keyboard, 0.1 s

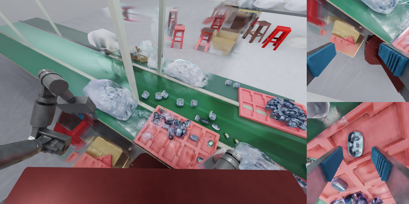R 306 740 77, 3 100 5, -87 5 -49, 48. L -384 548 288, 0 100 -3, 100 0 0, 74. Base. Camera 814, -1 81 58, 100 1 0

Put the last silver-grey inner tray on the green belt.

R> d1 f2 x1
